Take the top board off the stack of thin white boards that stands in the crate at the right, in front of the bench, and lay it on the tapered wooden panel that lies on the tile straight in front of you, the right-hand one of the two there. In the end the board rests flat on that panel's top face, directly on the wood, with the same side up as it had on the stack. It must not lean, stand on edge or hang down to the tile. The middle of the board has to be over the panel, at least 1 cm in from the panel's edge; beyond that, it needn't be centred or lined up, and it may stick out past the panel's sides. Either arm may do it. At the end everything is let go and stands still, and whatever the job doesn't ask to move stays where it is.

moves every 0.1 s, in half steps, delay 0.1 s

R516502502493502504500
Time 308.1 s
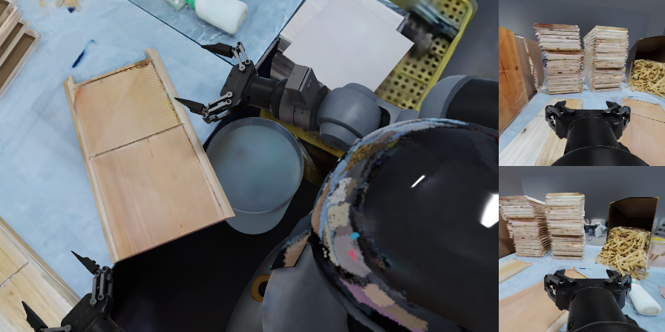C574 R469745363411525538539498592103e618722293 L417746278429526566568500573104e547725178

R534504504488502508500
R564512506480506513492e558446505
R583514511473508517492e573428510
R604526509469508518481
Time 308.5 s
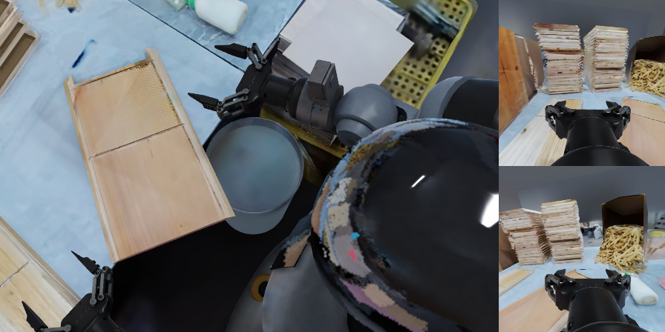C574 R480744363410520538541517589097e625714291 L417746278429526566568500573104e547725178

R615524512464510521485
R621530514462512522478e559410493
R621530514464512521485e557412511
R621538510463508519478
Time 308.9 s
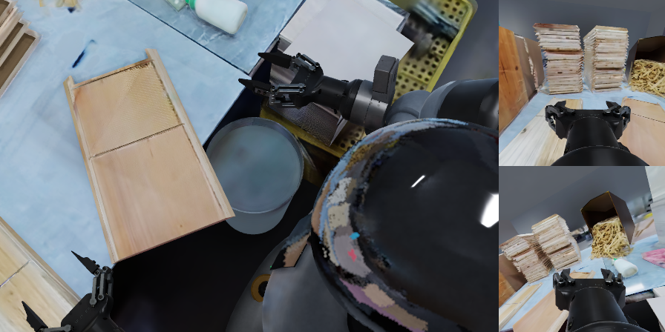C574 R503747366409513540541548577072e636698288 L417746278429526566568500573104e547725178

R622534512462510522485
R623536513462512522478
R622538512462512522485e522452512
R620540513462510522477e520460523
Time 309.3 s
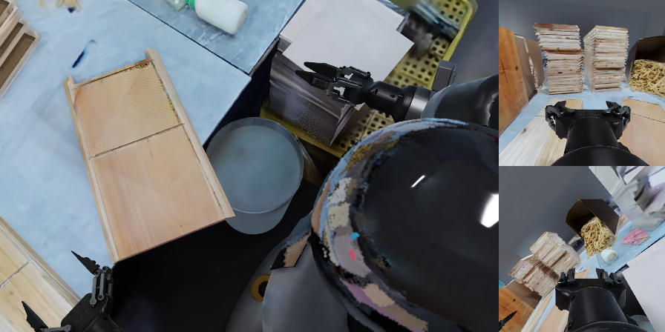C574 R526751368410507544533575557046e641688287 L417746278429526566568500573104e547725178

R618542509462508522484
R619544511462510522478
R619546514462512522485
R617550515462512522491
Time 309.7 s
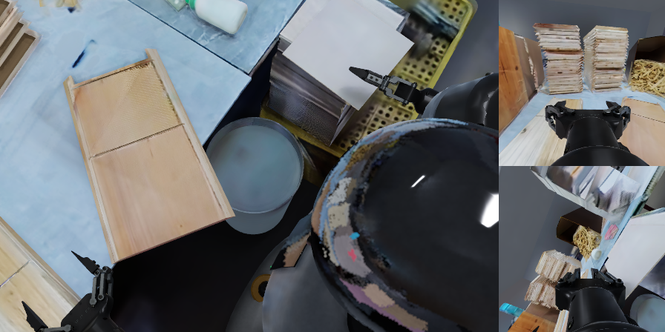C574 R549758370412502548520593531020e643685290 L417746278429526566568500573104e547725178

R614554514462510522500e503512531
R597558514465508520500e498522534
R582558513470508517500
R560550511480506513500
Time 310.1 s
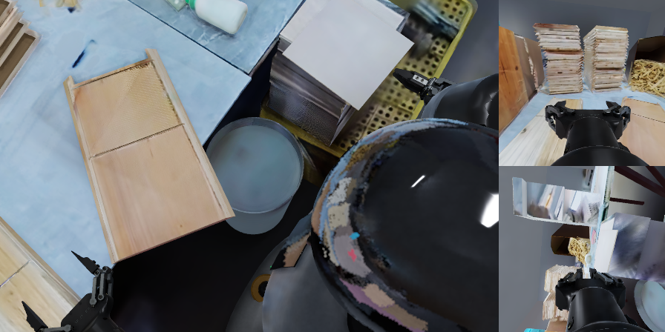C574 R569767373415501553504600505019e643687294 L417746278429526566568500573104e547725178

R543544511485504507500
R525532510492502503500
R515522505
R507512503
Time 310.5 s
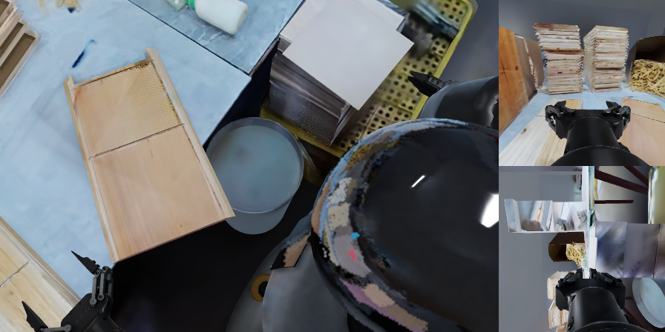C574 R576774375416501555501600499019e641692297 L417746278429526566568500573104e547725178

R501504502
hold
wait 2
R497514499
R497526499
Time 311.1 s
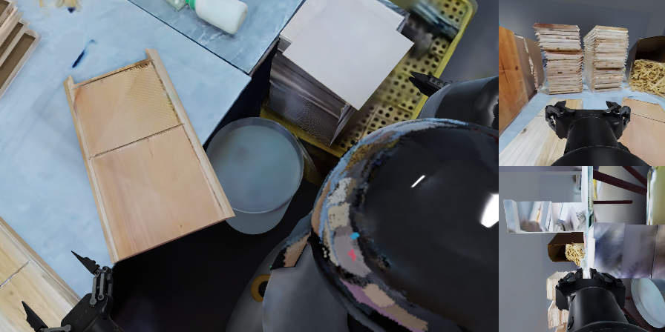C574 R576775375416501555501600499019e640694298 L417746278429526566568500573104e547725178

R487534509
R478534517
R465520523
R461510525
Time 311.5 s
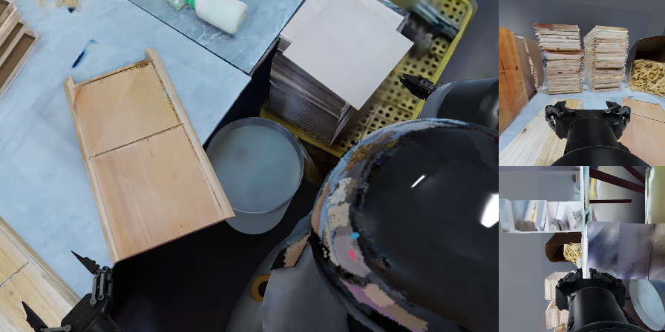C574 R571781378416502555501600498019e638699300 L417746278429526566568500573104e547725178

R465500523
R470498520
R481498515
R488496510
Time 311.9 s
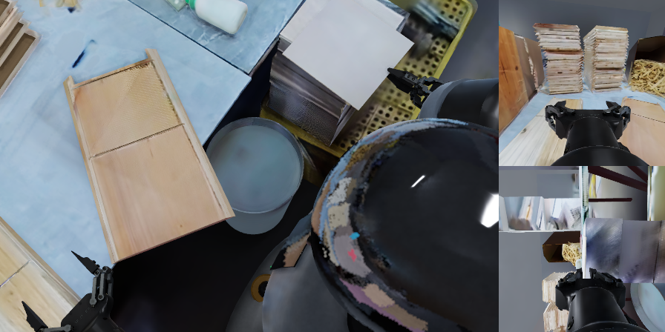C574 R565782381416502554501600498019e637701301 L417746278429526566568500573104e547725178

R494496506501500502482
R498498504501500502482
R501500502500500500490
hold
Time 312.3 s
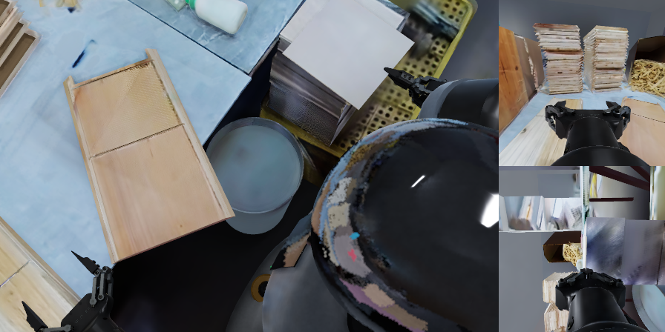C574 R565781382416501554500600499003e637701301 L417746278429526566568500573104e547725178

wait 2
R500486500
R500474500
R493452497
R486436490
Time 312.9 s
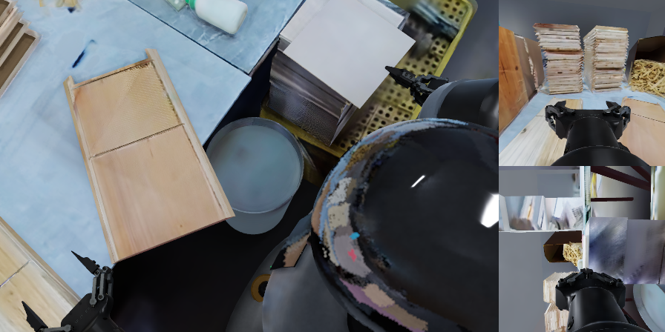C574 R564777381416502554501600498003e638698300 L417746278429526566568500573104e547725178

R489454490
R495484496
hold
hold
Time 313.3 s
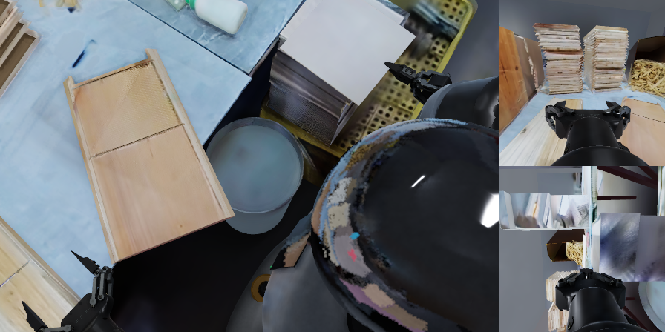C574 R563771380416501554501600498003e641693298 L417746278429526566568500573104e547725178

hold
R489492490502496499498
R475484480502492499498
R451474460501482502498
R435472447501476502498
R416472433500470500498
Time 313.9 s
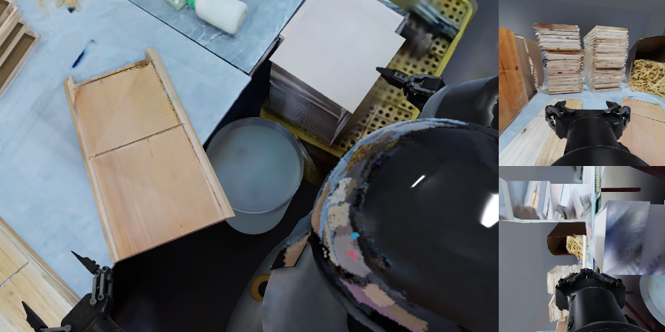C574 R554767373410501545501600500003e642691300 L417746278429526566568500573104e547725178

R407476422500466500498
R399478418501466502498
R399484418501466502498
R397488419501464502498
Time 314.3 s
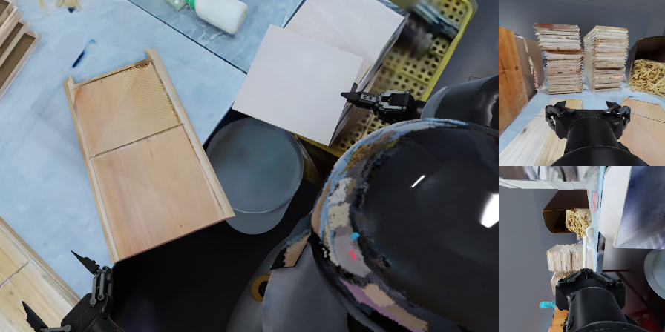C574 R535764357402502522502600500003e643690305 L417746278429526566568500573104e547725178

R397490421501464502498
R399496420502466503498
R399498418502466503498
R400506419501466502498
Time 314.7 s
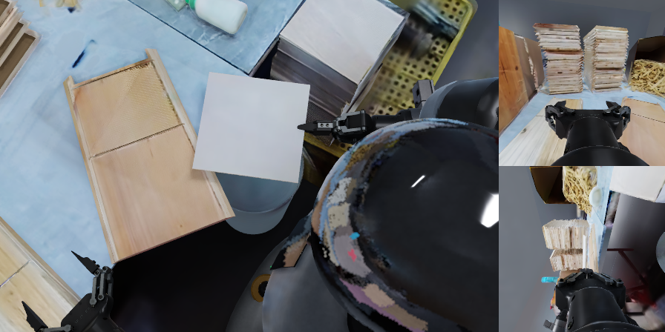C574 R515765340400501497501600502003e639697313 L417746278429526566568500573104e547725178

R401508421501466502498
R411512429501468502498
R422514438501472502498e455550560
R442520454501478502498e460538557
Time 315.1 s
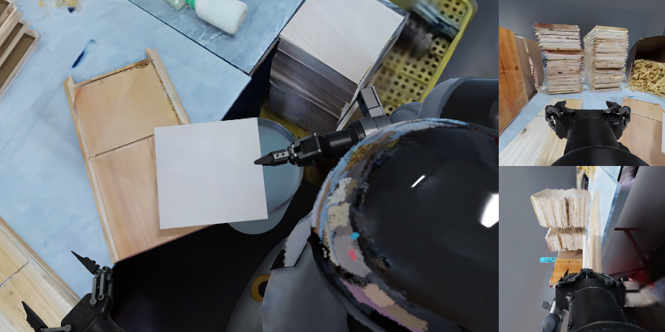C574 R497767325403501475500600503003e632707322 L417746278429526566568500573104e547725178

R456522464500484500498
R473518477502490499498
R484512486500494500498e483508532
R493506493e490500528
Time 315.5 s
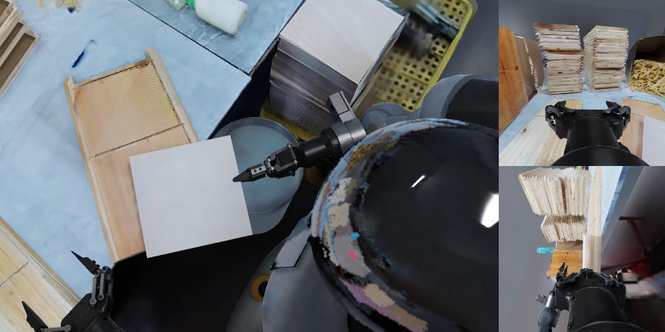C574 R490770320406501467500600503003e627712328 L417746278429526566568500573104e547725178

R500504496
hold
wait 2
R500514500
R500526500
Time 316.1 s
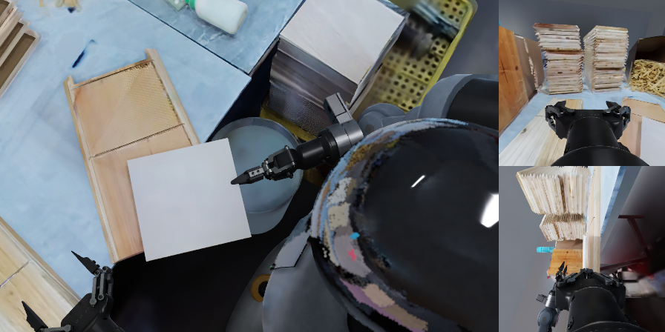C574 R490772320406501466500600503003e626712331 L417746278429526566568500573104e547725178

R500526500
R500522500e488506518
R498514501e491502523
R500510500
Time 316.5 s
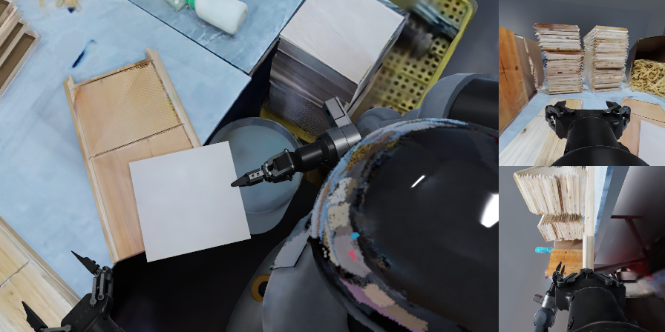C574 R490776320406501466500600503003e624714332 L417746278429526566568500573104e547725178

hold
hold
hold
hold
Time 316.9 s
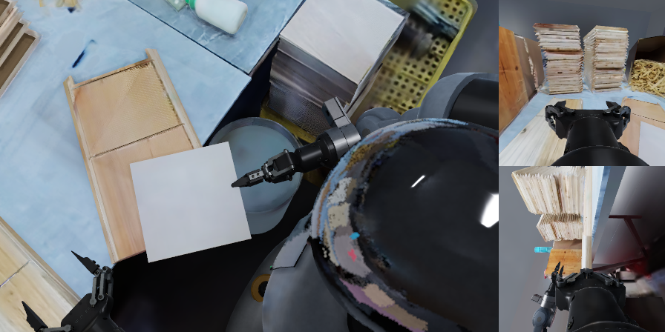C574 R490777320406501466500600503003e623714334 L417746278429526566568500573104e547725178

R500500500500498500518
R500500500500500500518
R500500500500500500515
hold
hold
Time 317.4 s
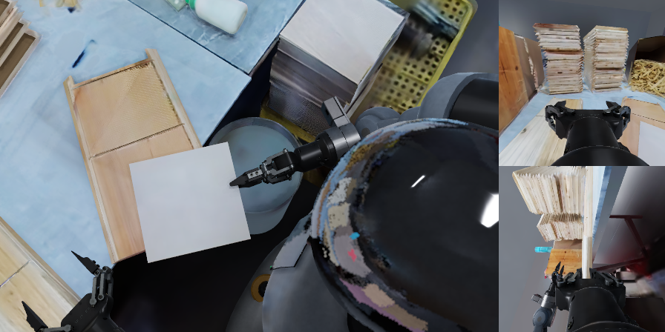C574 R490777320406501466500600503020e623714334 L417746278429526566568500573104e547725178

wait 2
R512500504
R524500508
R539502516502500499506
R546500520502500499506
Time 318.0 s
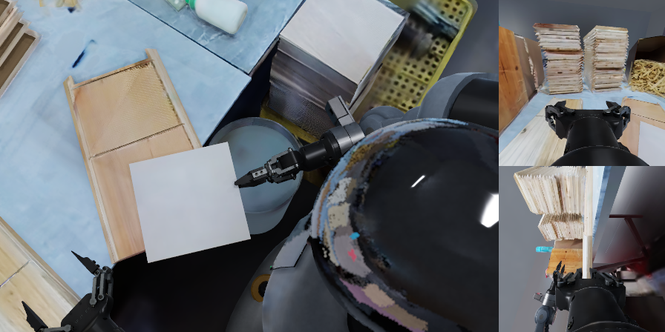C574 R494776321406500466499600503022e625711335 L417746278429526566568500573104e547725178

R542484518502500499518
R534468516502500499515
R521462510500500500516e519458526
R513466506500500500509e514464525
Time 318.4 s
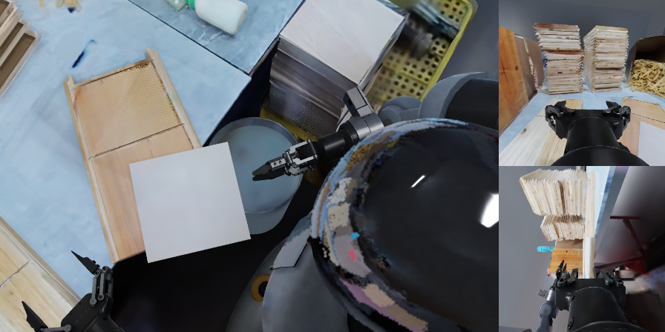C574 R501771324406501466500600503041e629705337 L417746278429526566568500573104e547725178

R506480498500500500505
R502494499
hold
hold
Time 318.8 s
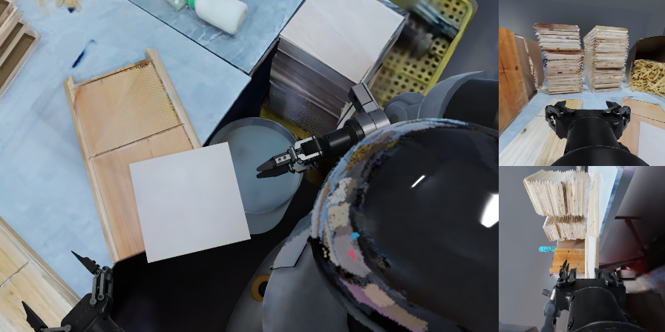C574 R502769324406501466500600503046e630701339 L417746278429526566568500573104e547725178

hold
hold
hold
hold
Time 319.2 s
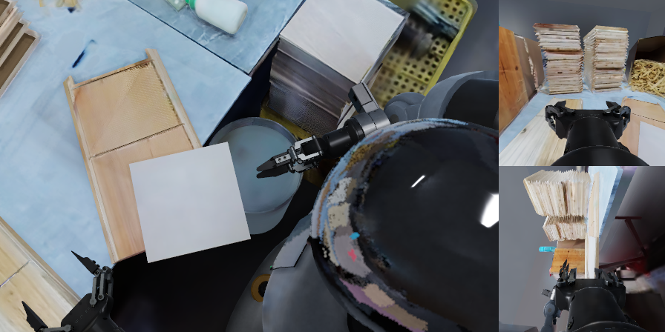C574 R502769324406501466500600503046e630701339 L417746278429526566568500573104e547725178

hold
hold
hold
hold
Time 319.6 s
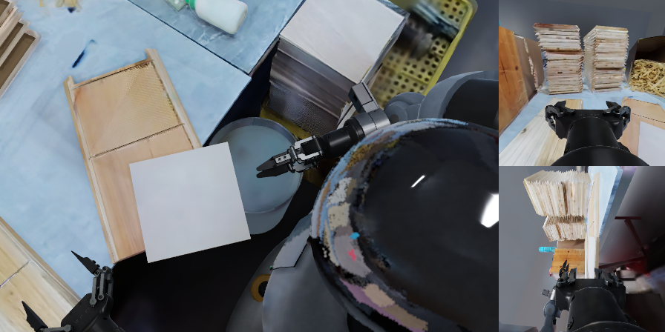C574 R502769324406501466500600503046e630701339 L417746278429526566568500573104e547725178

hold
hold
hold
hold
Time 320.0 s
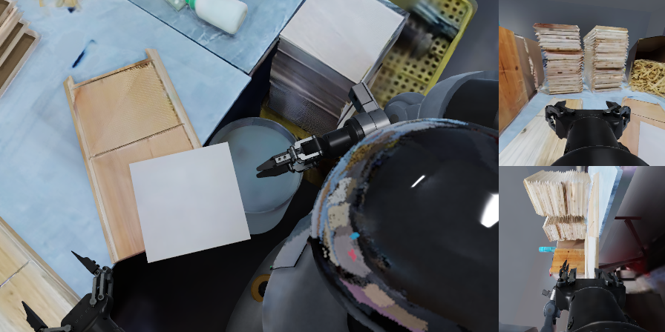C574 R502769324406501466500600503046e630701339 L417746278429526566568500573104e547725178

done
